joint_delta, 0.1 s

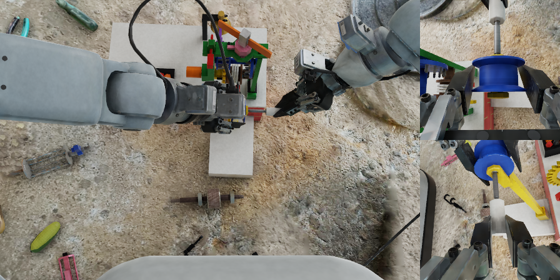R joints -10 34 -36 91 33 -30 -71, 394 -122 332, -20 65 -73, 95 -5 -31, 15. L joints -42 -61 111 -112 -67 8 -2, 400 -53 318, 19 -60 -78, -97 3 -25, 46. Camera 104 12 1201, 26 0 -97, -1 -100 0

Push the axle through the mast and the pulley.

R534499453504529502524485 L500500500500500500501455
